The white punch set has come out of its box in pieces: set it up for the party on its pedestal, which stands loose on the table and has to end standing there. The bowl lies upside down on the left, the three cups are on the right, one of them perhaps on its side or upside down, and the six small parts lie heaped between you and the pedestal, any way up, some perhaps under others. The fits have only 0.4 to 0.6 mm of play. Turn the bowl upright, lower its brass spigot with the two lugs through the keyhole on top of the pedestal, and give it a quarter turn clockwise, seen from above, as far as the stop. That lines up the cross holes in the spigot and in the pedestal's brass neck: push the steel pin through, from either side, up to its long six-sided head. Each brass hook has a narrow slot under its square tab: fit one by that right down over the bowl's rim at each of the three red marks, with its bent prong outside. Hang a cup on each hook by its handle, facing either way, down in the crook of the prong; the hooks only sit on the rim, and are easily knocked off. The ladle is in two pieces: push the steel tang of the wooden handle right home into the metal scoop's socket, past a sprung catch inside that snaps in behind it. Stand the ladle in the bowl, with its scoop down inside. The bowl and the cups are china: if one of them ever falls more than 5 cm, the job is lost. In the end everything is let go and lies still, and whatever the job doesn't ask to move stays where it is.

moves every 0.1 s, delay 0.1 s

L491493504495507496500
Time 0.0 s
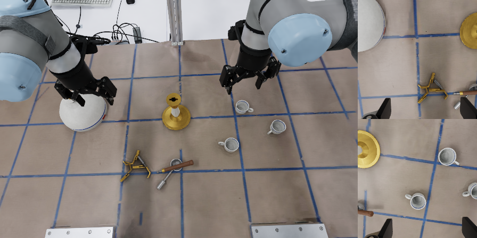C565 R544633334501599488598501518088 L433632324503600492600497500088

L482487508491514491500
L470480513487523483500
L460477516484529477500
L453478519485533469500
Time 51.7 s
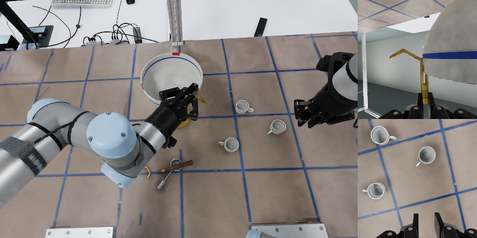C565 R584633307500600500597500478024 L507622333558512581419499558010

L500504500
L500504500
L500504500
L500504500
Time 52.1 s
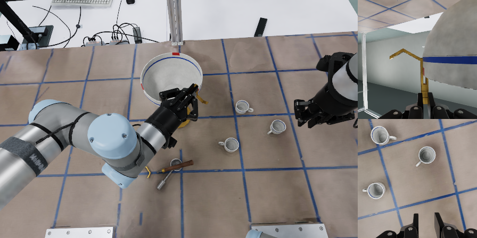C565 R584633307500600500597500478024 L507623333558512581419499558010

L500504500
L500504500
L501504500
L501504500
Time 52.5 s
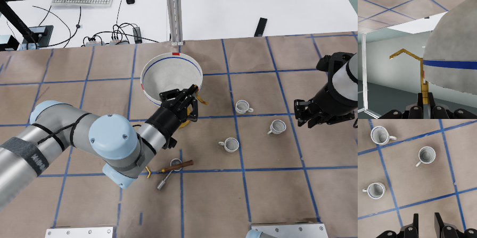C565 R584633307500600500597500478024 L507624333558512581419499558010

L501504500
L501504500
L501504499
L500504499
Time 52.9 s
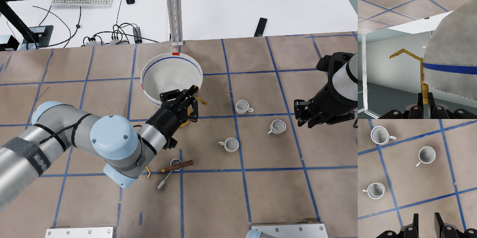C565 R584633307500600500597500478024 L507625333558512581419499558010

L500504499
L500504499
L500504500
L500503500
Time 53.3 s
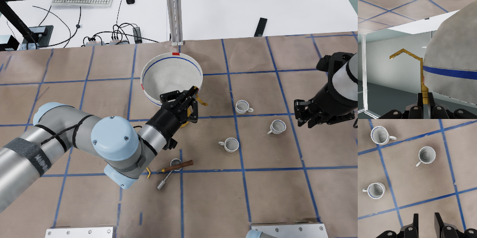C565 R584633307500600500597500478024 L507626333558512581419499558010

L500503500
L500503500
L500500500
hold
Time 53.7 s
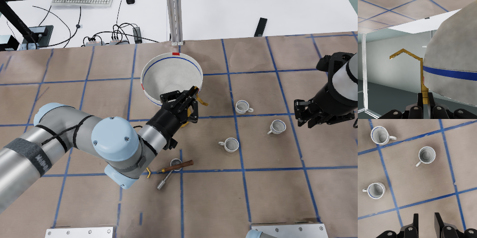C565 R584633307500600500597500478024 L508626333558511581419499558010

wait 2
L500500500500500500514
hold
L500500500500500500512
L500500500500500500512
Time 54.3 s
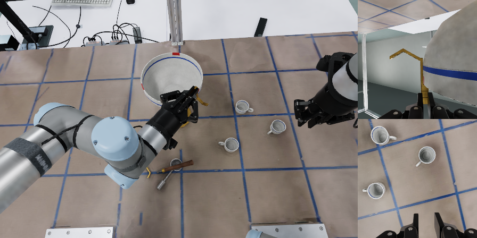C565 R584633307500600500597500478024 L508626333558512581419499558011

L500500500500500500509
hold
hold
hold
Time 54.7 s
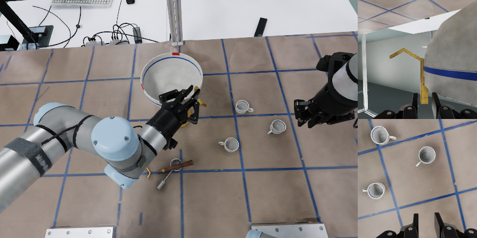C565 R584633307500600500597500478024 L508626333558512581419499558021

hold
L496499495
L493498490
L486496482499500500500
L480494475498500499500
L472491470492498498500
L465488467486497496500
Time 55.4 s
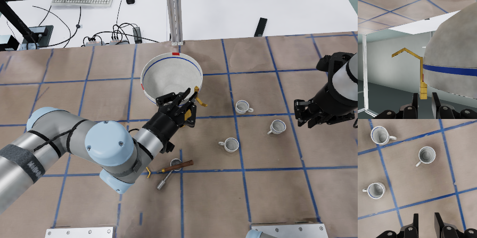C565 R584633307500600500597500478024 L505626330558512581419499558021

L458487466475494493500
L453486466466491491500
L449489466458488488500
L447492467453484486500
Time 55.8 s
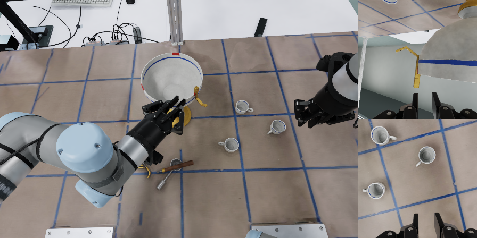C565 R584633307500600500597500478024 L495623322555524580417513554021

L446499467451481485500
L445505467450478484500
L446513467450476484500
L447519468451474483500
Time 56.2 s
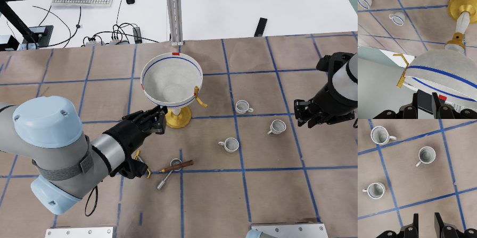C565 R584633307500600500597500478024 L483623314548549573414541530021

L448527469452471483500
L449533470453469483500
L450540471454467483500
L450546471455466483500
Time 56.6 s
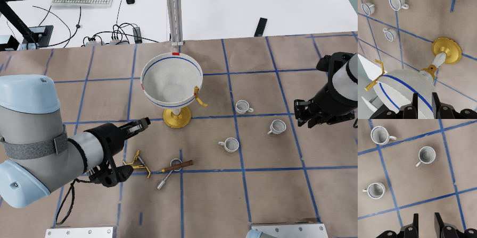C565 R584633307500600500597500478024 L470629307542569559419557490021

L452553472456464483505
L452559472457463483505
L454564472458462483506
L455568473459461483506
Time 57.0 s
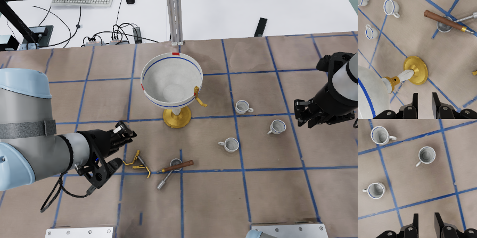C565 R584633307500600500597500478024 L458642301538582542436556447023

L456573474460460483500
L457576474461459483500
L460579475464460483500
L463580476466461484500
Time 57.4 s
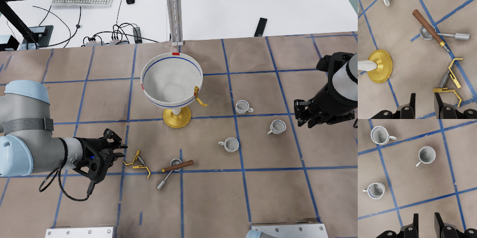C565 R584633307500600500597500478024 L447659294539589526467540414027

L472576480472466486500
L481571484476471488500
L491558489483479492500
L498547493489486495500
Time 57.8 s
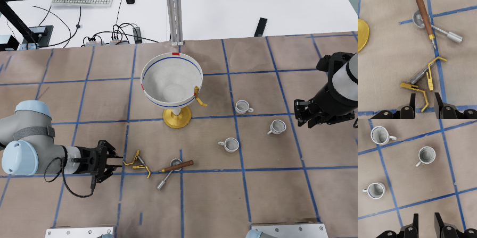C565 R584633307500600500597500478024 L440678290543589516498519402027

L501532496493492497500
L502520498497496498500
L502511499
L501505500
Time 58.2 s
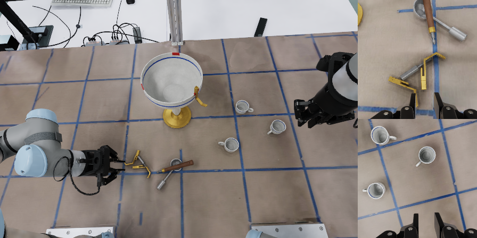C565 R584633307500600500597500478024 L440687288545588513507511401027

L501502500
hold
hold
hold
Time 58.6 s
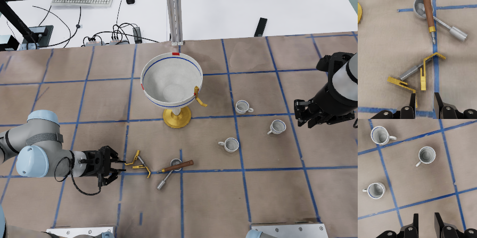C565 R584633307500600500597500478024 L440688288546588513507511401027

hold
L504508501
L508517502500500501500
L513526503
L517533504
L517535504500500502500
L517534504
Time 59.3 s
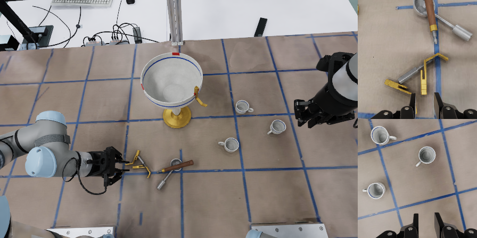C565 R584633307500600500597500478024 L442693289545588514508511401027

L514529504
L512523503
L508516502
L505509502
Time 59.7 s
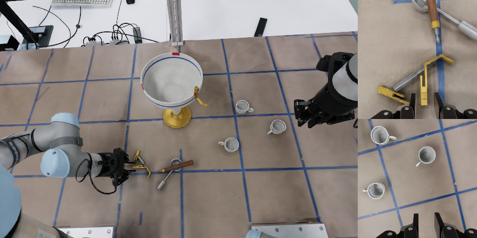C565 R584633307500600500597500478024 L446700290544589513508511401027

L502505502500500500490
L501502501500500500490
L500501501500500500473
L500500501500500500473
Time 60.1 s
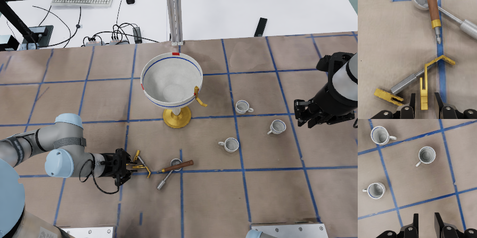C565 R584633307500600500597500478024 L447702290544589513508511401024

L500500501500500500479
L500500501500500500483
L500500500500500500490
L500500500500500500490
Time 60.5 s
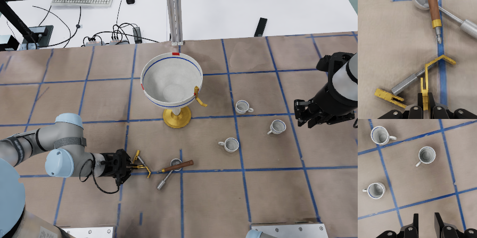C565 R584633307500600500597500478024 L447702290544589513508511401010

L500500500500500500490
L500493500
L500486500
L500472502503499499490
L500460504505498499490
L500445512515497497490
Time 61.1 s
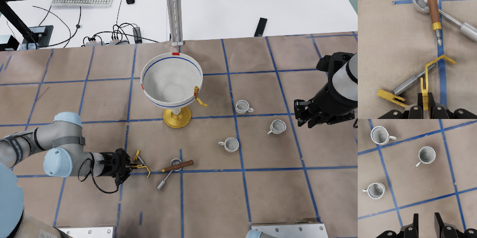C565 R584633307500600500597500478024 L447699290544589514508512401010

L500432518524495496490
L502421526536496495490
L503414532546496495490
L505409538553500496490
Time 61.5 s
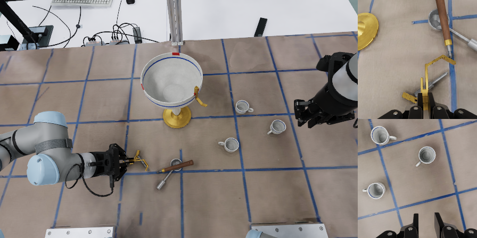C565 R584633307500600500597500478024 L447684295546583531512529405010

L507406540557503497490
L509405541559508500490
L511404540560511503490
L513405539559516506490
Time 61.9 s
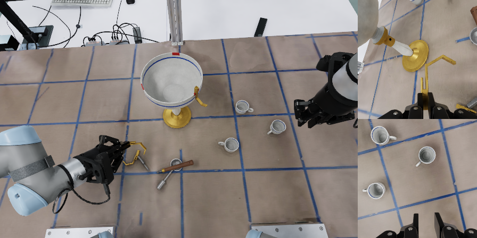C565 R584633307500600500597500478024 L449662305549560564512568427010

L515405538558519508490
L517407537556523511490
L519409536555526513490
L521412536553529515490
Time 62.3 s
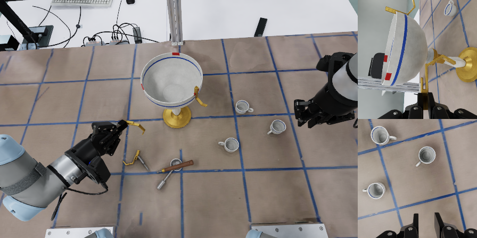C565 R584633307500600500597500478024 L452639315557528577499594467010

L523416536552531517490
L525423537550533519490
L527429538548534520490
L529437540547535522490
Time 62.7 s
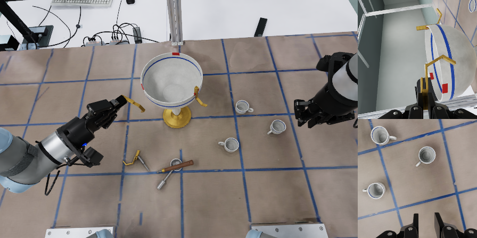C565 R584633307500600500597500478024 L457619324573504568483598512010

L531444542546536522490
L533454545545536523490
L535462548545537524490
L537474553545536524490
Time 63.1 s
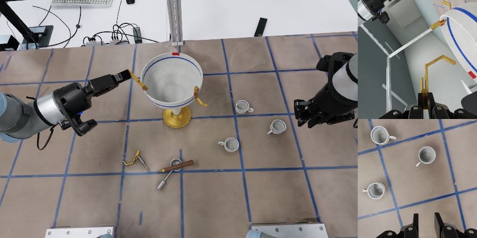C565 R584633307500600500597500478024 L464604334590498543477581553010

L539484558544536525490
L543498564544535525490
L545509569544535525490
L547523573543532525490
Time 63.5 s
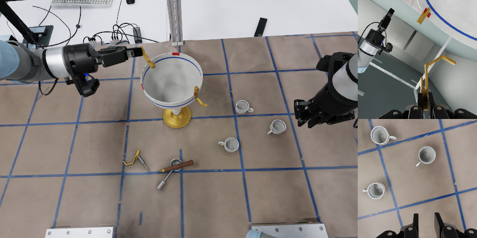C565 R584633307500600500597500478024 L473599348599507515484551584010

L549534576542530524490
L546545571537526521490
L543552566533522518490
L534552550525516513490
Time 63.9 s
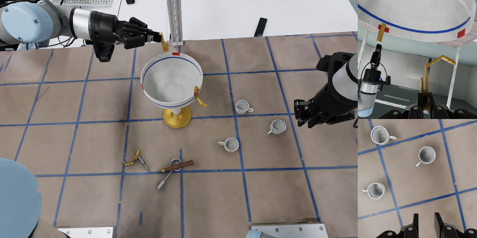C565 R584633307500600500597500478024 L484606365597525495501518598010

L526551535518512509490
L516543520511507506490
L509535509507504503490
L505524503504502502490
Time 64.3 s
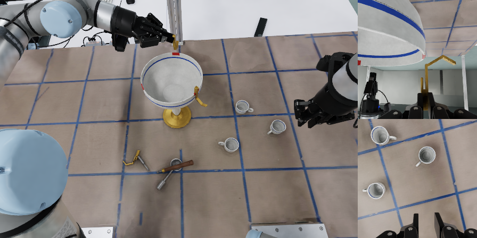C565 R584633307500600500597500478024 L491617375593535489511502599010

L502515500
L501509499
L500505499
L500503500
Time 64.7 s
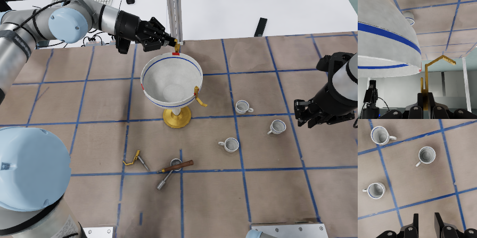C565 R584633307500600500597500478024 L492622376592537489512499599010

L500502500
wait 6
L500500499500498499490
L500500498500496498490
L500500498500495498490
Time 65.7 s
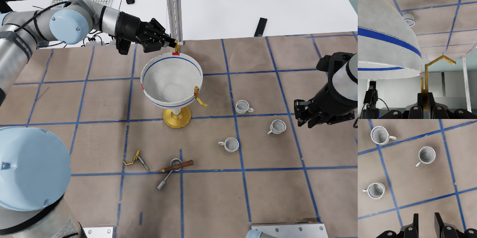C565 R584633307500600500597500478024 L492623376592537489512499599010

L499498498500494497490
L499498498500493497490
L499498497500492497490
L499498498500493497490
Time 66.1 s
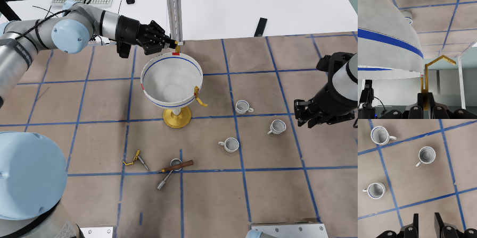C565 R584633307500600500597500478024 L492623375594535493507500600010

L499498498500494498490
L499499498500495498490
L498499498500495498490
L498499498500496498490
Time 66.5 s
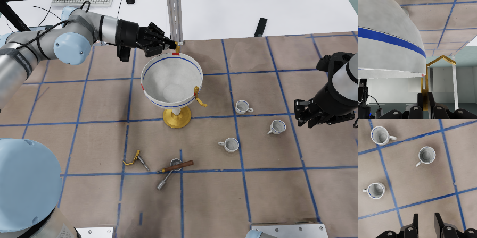C565 R584633307500600500597500478024 L492623374594533498502500600010

L499500499501497499490
L499501499
hold
L499502500
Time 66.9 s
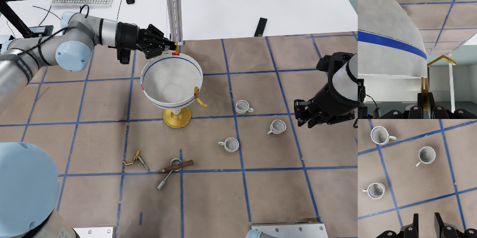C565 R584633307500600500597500478024 L492624374595532501499500600010

L499502500
L499502500
L499502500
L499502501
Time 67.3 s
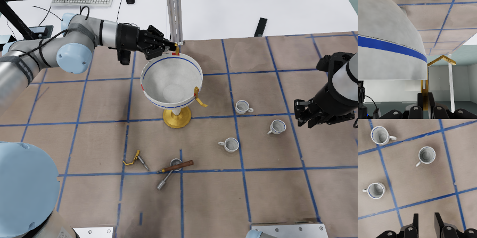C565 R584633307500600500597500478024 L492625374595532501499499600010

L499503501
L499503501
L499504501
L499504501
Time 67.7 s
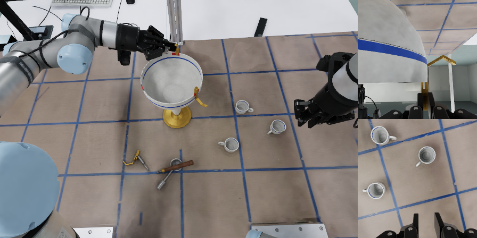C565 R584633307500600500597500478024 L492625374595532501499499600010

L499503501
L499503501
L499504501
L499504501
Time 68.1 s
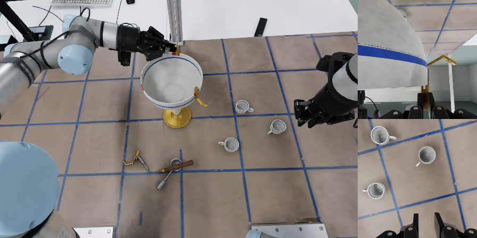C565 R584633307500600500597500478024 L492626374595532501499499600010

L499504501
L500504501
L500504501
L500503501
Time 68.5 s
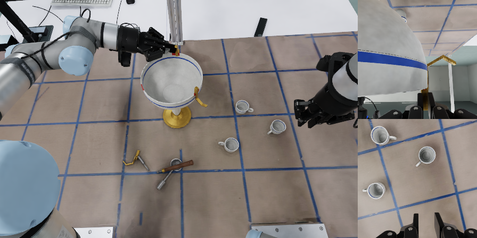C565 R584633307500600500597500478024 L492627374595532501499499600010

L500503501
L500504501
L500504500
L500504500
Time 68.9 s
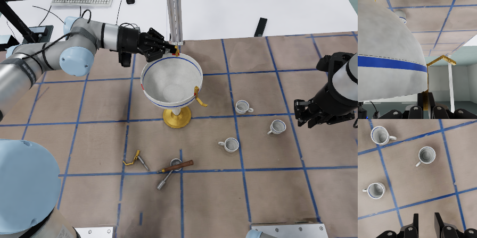C565 R584633307500600500597500478024 L492628374595532501499499600010

L500504500
L500503500
L500503500
L500500500
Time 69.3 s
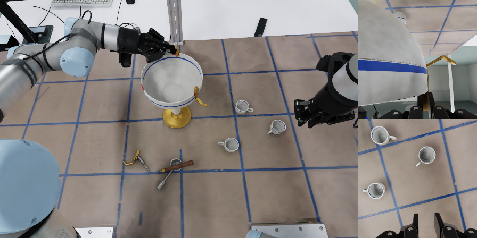C565 R584633307500600500597500478024 L492628374595532502499499600010

hold
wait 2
L500500500500500500514
hold
L500500500500500500511
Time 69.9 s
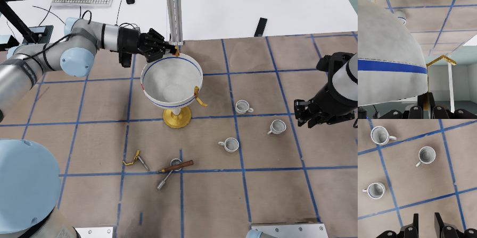C565 R584633307500600500597500478024 L492628374595531502499499600010

L500500500500500500511
L500500500500500500509
hold
hold
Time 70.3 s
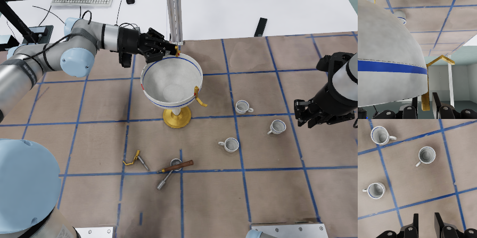C565 R584633307500600500597500478024 L492628374595531502499499600021

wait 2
L494498500
L488496500
L477491501501500501500
L467485502
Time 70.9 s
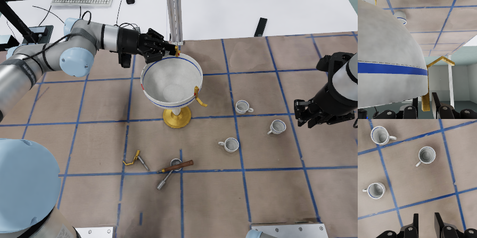C565 R584633307500600500597500478024 L491628374595531501499499600021

L455478502505501504500
L445472501508502507500
L434472495513504513500
L426474489517506517500
